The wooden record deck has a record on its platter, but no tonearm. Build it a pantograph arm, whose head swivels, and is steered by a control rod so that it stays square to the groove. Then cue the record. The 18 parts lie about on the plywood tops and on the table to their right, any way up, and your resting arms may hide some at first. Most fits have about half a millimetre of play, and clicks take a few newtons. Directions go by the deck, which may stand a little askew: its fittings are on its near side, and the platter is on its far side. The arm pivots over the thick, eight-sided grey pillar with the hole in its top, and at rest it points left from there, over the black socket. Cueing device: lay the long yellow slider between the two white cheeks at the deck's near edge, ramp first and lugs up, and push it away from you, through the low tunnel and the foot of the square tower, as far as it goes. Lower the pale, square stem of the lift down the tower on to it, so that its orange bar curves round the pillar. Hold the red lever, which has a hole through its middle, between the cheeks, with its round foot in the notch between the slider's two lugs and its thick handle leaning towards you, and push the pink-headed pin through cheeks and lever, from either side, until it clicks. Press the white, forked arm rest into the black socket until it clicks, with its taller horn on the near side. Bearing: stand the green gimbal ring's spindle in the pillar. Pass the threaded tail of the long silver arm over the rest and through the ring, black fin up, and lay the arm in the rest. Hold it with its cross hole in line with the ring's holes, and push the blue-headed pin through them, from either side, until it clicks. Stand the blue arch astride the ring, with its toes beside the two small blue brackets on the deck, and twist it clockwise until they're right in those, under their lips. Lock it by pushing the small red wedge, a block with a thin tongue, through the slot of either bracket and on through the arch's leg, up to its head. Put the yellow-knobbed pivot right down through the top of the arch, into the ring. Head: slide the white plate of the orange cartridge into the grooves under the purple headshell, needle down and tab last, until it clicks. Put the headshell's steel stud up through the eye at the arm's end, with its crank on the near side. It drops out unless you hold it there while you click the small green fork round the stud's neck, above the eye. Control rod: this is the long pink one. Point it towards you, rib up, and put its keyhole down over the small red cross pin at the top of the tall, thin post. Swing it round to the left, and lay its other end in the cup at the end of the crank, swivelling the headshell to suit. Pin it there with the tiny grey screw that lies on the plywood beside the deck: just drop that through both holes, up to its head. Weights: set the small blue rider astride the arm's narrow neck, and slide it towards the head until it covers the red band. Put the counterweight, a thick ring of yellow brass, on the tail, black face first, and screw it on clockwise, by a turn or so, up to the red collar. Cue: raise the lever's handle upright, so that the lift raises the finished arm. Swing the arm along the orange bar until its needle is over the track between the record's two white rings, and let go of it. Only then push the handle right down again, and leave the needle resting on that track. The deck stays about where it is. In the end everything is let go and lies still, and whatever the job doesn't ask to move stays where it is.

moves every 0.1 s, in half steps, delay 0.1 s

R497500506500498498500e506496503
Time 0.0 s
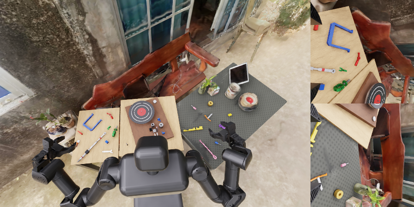C560 R593760354465556575589495546095e592767245 L348765332533558574591500460095e385770241

R490504521499488494500e521488512
R480510542497476488500e542476526
R468520559496466483500e558462540
R455534568492458479500e569450551
R445556569489454475500e572438564
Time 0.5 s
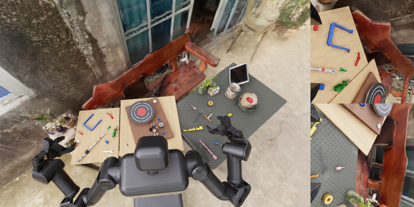C560 R588762364458561567578486562095e601761252 L348765332533558574591500460095e385770241

R437578564485448470500e571428574
R435600550481444468500e564422583
R443620530477444466500e555418590
R457634506475446465500e543416591
R475636485473448465500e529418589
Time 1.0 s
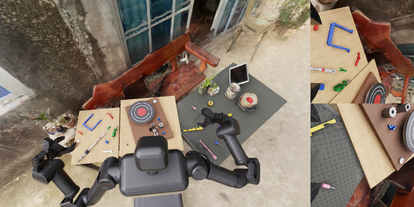C560 R572787377454583531529481594095e617740274 L348765332533558574591500460095e385770241

R497630470473452465500e517426586
R516616459475458467500e508434577
R527596456477466473500e501446564
R528570463482474480500e497460548
R522540478489486487500e497476528
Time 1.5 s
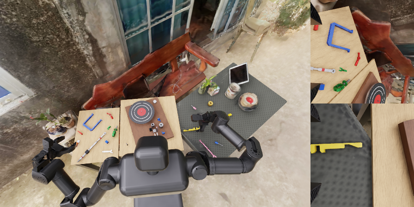C560 R574811369470595502493496600095e621726291 L348765332533558574591500460095e385770241

R511516491497494494500e499492510
R504504496
hold
hold
R498498502
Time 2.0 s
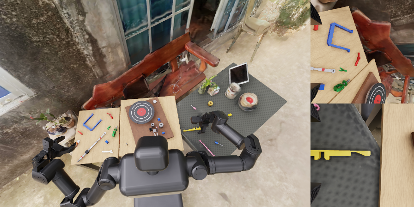C560 R576815367475597498489500599095e621723294 L348765332533558574591500460095e385770241

hold
hold
R488506501498500500460
R478512500498500500460
R483516494498500500460
R485522490496500500460
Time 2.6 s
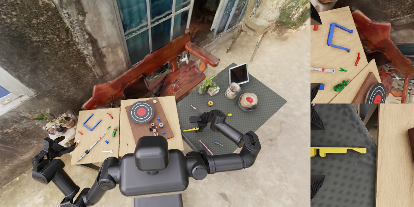C560 R573816368474597498489499599067e620720297 L348765332533558574591500460095e385770241

R484526494498500500474
R492522495498500498484
R497522492496500498493
R498522496
R498524496
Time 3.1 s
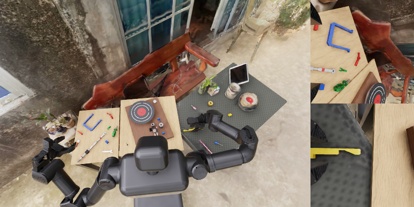C560 R570820367475597497488500599034e618716303 L348765332533558574591500460095e385770241

R500516496
R500510498
R500508502
R500506500500500500467
R502502500500500500467
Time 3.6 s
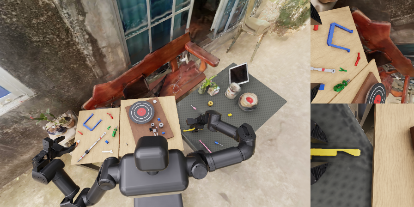C560 R569823367475597496488501599029e617714306 L348765332533558574591500460095e385770241

R502502500500500500477
R502502500500502500490
R502502498500502500489
R502502498500500500489
R502490498
R502478498
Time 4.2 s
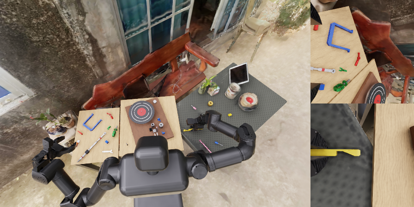C560 R569823367475597496488501599012e617715306 L348765332533558574591500460095e385770241

R500478500
R498478500
R500474500
R500476500
R500488502
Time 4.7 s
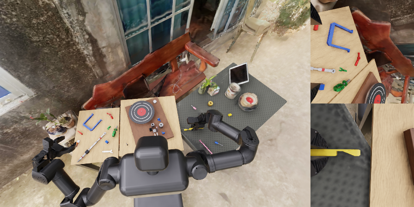C560 R570817366475597496488501599012e619717301 L348765332533558574591500460095e385770241

hold
hold
hold
R500498502e500502498
R497494506504500502490e503504492
R497488508506498505490e503508486
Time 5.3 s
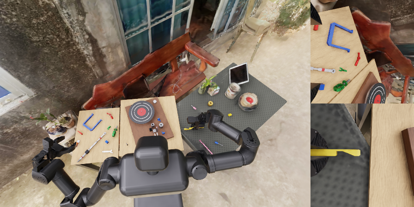C560 R569816367474597497488500599012e619718300 L348765332533558574591500460095e385770241

R493482513509494509490e504514480
R490476519511490511490e504520478
R490474521513490511490e504526478
R483468524517488514490e502532476
R473466525518484516490e500542478
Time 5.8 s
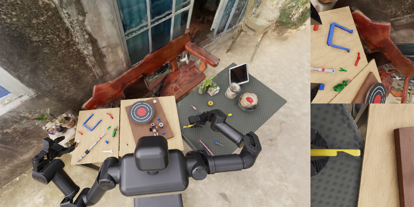C560 R566810371466594504481489598012e620722295 L348765332533558574591500460095e385770241

R465462527520478516490e498550484
R455460526522474516490e493556491
R445458527524472517490e488560499
R435458526525468515490e483564510
R425456523527462513490e477564524
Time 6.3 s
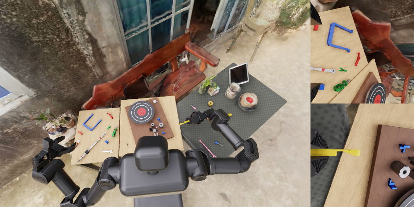C560 R555800377451587512463467587012e619735293 L348765332533558574591500460095e385770241

R415454521529458511490e472562535
R409452521531454507490e467558547
R404450518534452505490e460552558
R402448516536450502490e457542568
R404450512539448496490e452530576
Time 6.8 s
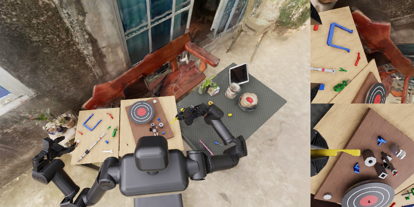C560 R533788382441580512436444553012e611749304 L348765332533558574591500460095e385770241

R406450511539448492490e447518581
R411450509539448488490e445506585
R417452510540450486490e443494585
R425454510540452484490e443484581
R434458511540456480490e446476575
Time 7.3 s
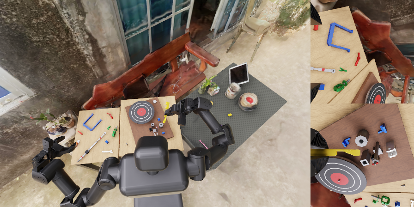C560 R511776384443581513418442498012e598752323 L348765332533558574591500460095e385770241

R442458512538460478490e449468569
R453462511536464480490e454464560
R461466512534468481490e459464550
R469472511528474481490e464466541
R475476511522480484490e468470533
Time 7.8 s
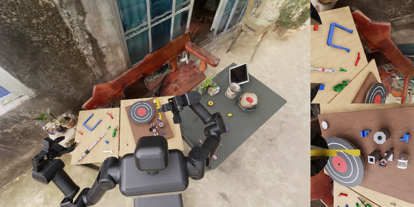C560 R497766386453585524418468452012e586745339 L348765332533558574591500460095e385770241

R483484508517486490490e478478522
R491492505511492493490e489488511
R496498502504496496490e493496505
hold
hold
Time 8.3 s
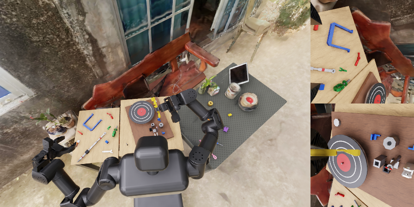C560 R495764388455585528420476445012e582741343 L348765332533558574591500460095e385770241

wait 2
L498502504500500502500e500502502
L495510512501500508500e502504504
L489518525500500516500e505510511
L486526537502500524500e508516517
L489528553503502532500e512522523
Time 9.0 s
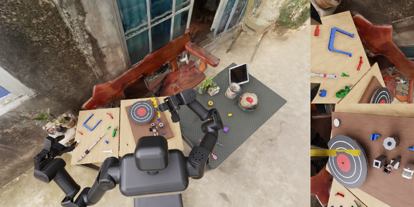C560 R495764388455585528420476445012e582741343 L345768335527561575591508460095e385771243

L491530565504506539500e513524527
L498524580507508545500e515526532
L507516591511510549500e520530536
L523506605515516554500e522532542
L542492617518520558500e523530547
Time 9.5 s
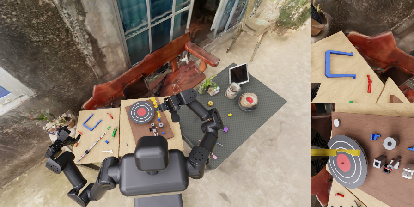C560 R495764388456585528420476445012e582741343 L343773354505563578578546458095e389777250

L568478626522526559500e525530551
L597462631526532561500e527528555
L625450631532536562500e528528557
L658440625534542560500e530524557
L686434611536546556500e530522559
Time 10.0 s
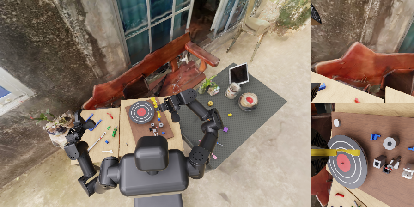C560 R495764388456585528420476445012e582741343 L368764389497539592522590462095e396785265

L710430594539548554500e532518560
L728434572539552552500e532516560
L740440549537554550500e532512560
L737452524536554546500e530508557
L731462500534554544500e529504553
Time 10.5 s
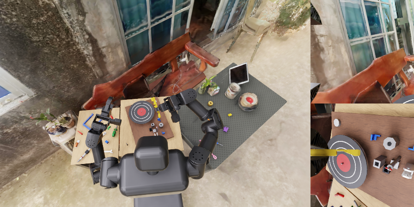C560 R495764388456585528420476445012e582741343 L418750405524514596470595494095e403788277

L713476482530552539500e527502549
L692486469527548535500e526500545
L665496463523542531500e522498538
L637502460519536526500e519498532
L606506463514530522500e515498526
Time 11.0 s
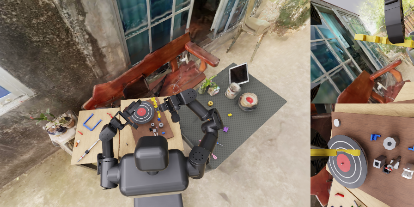C560 R495764388456585528420476445012e582741343 L466747399559506581447578533095e410789288

L575504470509522515500e512498521
L544500482505512509500e507498513
L519498492504506502500e502500504
L506498497
hold
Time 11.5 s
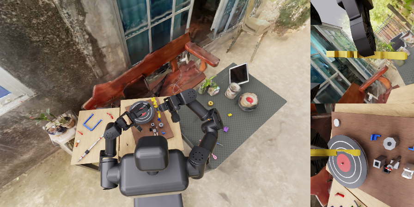C560 R495764388456585528420476445012e582741343 L480747394569507572445571545095e412788292

hold
hold
L500500500500500500460
L500500500500500500460
L500500500500500500460
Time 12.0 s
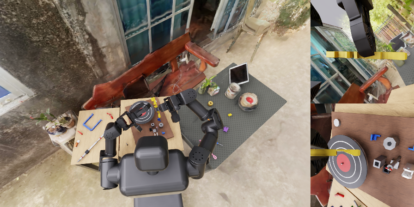C560 R495764388456585528420476445012e582741343 L480747394569507572445571545083e412788292

L500500500500500500460
L500500500500500500470
L500500500500500500480
L500500500500500500491
hold
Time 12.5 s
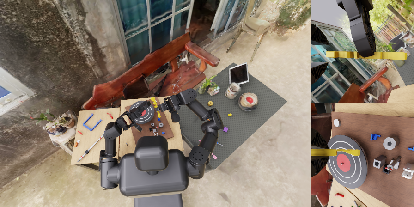C560 R495764388456585528420476445012e582741343 L480747394569507572445571545031e412788292

hold
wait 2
L503500506
L509502513
L513500513e481490510
L511500511e473488509
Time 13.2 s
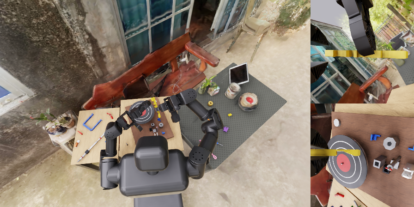C560 R495764388456585528420476445012e582741343 L481748395569507572445571545030e412788293

L507502509
L509500509
L507500509
L509500509e483492506
L507498509e479490506
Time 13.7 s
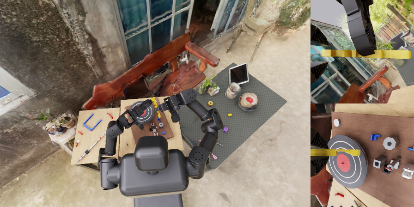C560 R495764388456585528420476445012e582741343 L483748398569507572446571545030e409787294

L508500505
L508500505
L506500505
L503498506
L505498507e485492505
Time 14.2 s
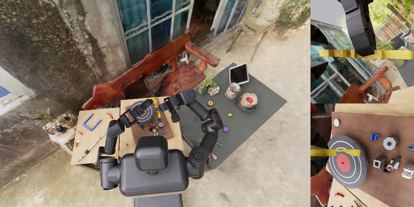C560 R495764388456585528420476445012e582741343 L484748399569507572445570545030e407785296

L505498507e485492505
L506502505
L506500505
L505498507
L507498507
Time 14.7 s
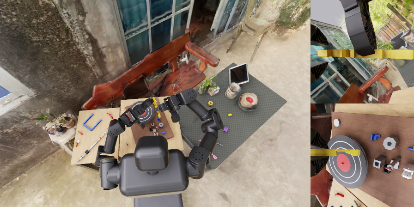C560 R495764388456585528420476445012e582741343 L485748400569507572445570545030e406784297

L505500507
L506500505e490494503
L502498502500500498471e488494503
L502500500500500500471
L502500500500500500480
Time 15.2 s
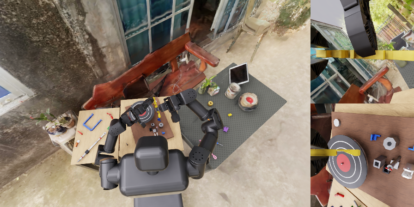C560 R495764388456585528420476445012e582741343 L486748401569506572446571545017e405784298

L502500500500500500488
L500500500500500500488
L500500500500500500488
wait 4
R500500500500500500514
R500500500500500500513
R500500500500500500511
R500500500500500500505
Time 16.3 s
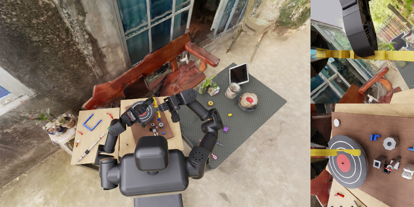C560 R495764388456585528420477445021e582741343 L486748401569506572446571545014e405784298

hold
hold
hold
R504490496
R511480493
R515474493
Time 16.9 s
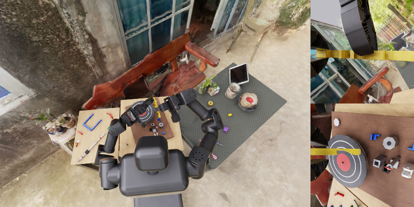C560 R496762387455585527420476444024e583740343 L486748401569506572446571545014e405784298

R515474493
R515474491
R515474491e523470494
R515476491e523468494
R513480495
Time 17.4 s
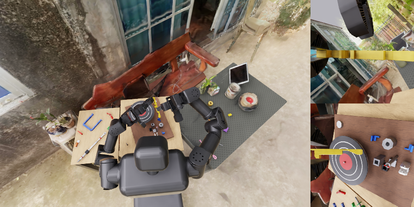C560 R499756385455585528420476444024e586735342 L486748401569506572446571545014e405784298

R506490497
R502498498
hold
hold
R506504505498504500500e502500498
R516516518492510497500e504500498
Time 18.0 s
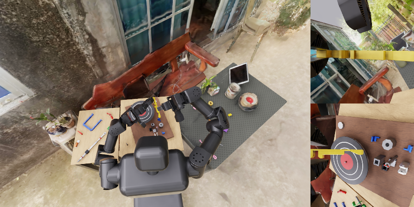C560 R500754385456585528420476445024e588733342 L486748401569506572446571545014e405784298

R534534538486518497500e506498497
R553552556480526496500e509498495
R573566568477534494500e511500493
R593580572475542491500e511500493
R615594574471548489500e513498489
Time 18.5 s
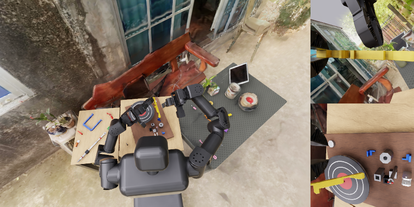C560 R512766396464591523410473466024e589733341 L486748401569506572446571545014e405784298

R638604568469552489500e513498491
R661610559471556487500e515500489
R678608544471558485500e517500488
R690606526472558483500e515498489
R700598508476558481500e515498487
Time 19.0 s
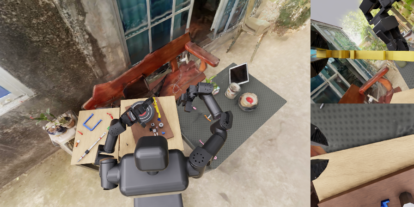C560 R550792410483598511403481517024e593732338 L486748401569506572446571545014e405784298

R702586491480558480500e518500486
R694572474482554480500e516500486
R679560462484548482500e513500489
R659546456486542484500e509500491
R633530457489536487500e509498491
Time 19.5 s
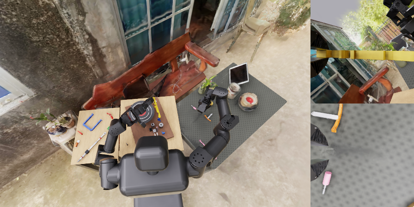C560 R597811406501600498420502560024e596732335 L486748401569506572446571545014e405784298

R596518464493526489500e511500491
R559510476497516492500e509500493
R523504488498506498500e504500496
R504502496
hold
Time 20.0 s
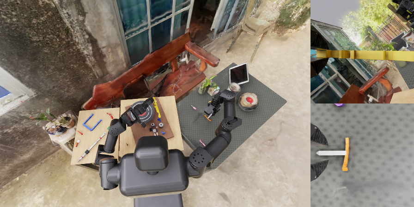C560 R614814400507599493431510572024e598732334 L486748401569506572446571545014e405784298

hold
hold
hold
L509494491506504503490e494496503
L532480467519516512490e475484509
L557472435534530522490e456472516
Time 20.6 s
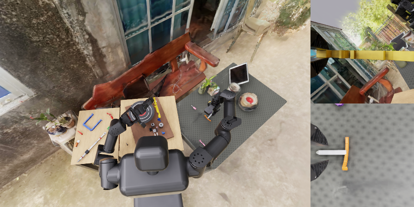C560 R614814400507599493431510572024e597732334 L487747400570505571446568549014e403783298

L570476409541540528490e444462516
L567496396539544530490e442458514
L552508405532540525490e449460509
L531514435518526518490e467474505
L513508471507510509490e488490501
